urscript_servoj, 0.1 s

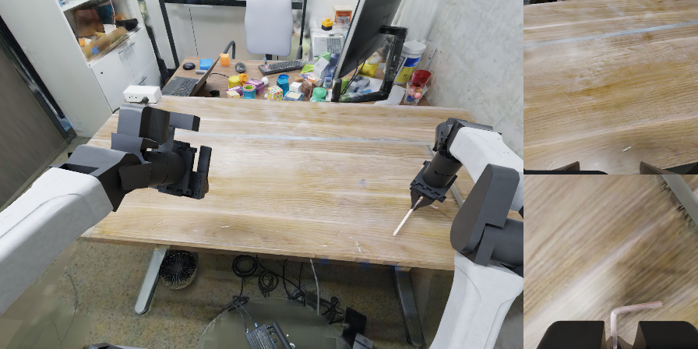R joints -16 132 116 -62 4 23, 443 -371 40, 17 -12 -98, -64 -77 -2, 3. L joints -10 73 67 -36 1 0, 339 186 193, 72 -14 -68, -19 -98 1, 66. Camera -21 -6 624, 69 7 -72, 9 -100 -1
servoj([-0.2852, 2.3105, 2.0240, -1.0829, 0.0662, 0.4096]) # right
rq_move(244) # right
servoj([-0.1789, 1.2768, 1.1689, -0.6306, 0.0135, 0.0031]) # left
rq_move(28) # left

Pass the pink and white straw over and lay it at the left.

servoj([-0.2070, 2.2240, 1.9962, -1.1023, 0.0951, 0.5273]) # right
rq_move(251) # right
servoj([-0.2796, 1.3284, 1.1273, -0.5185, 0.0195, 0.0038]) # left
rq_move(50) # left
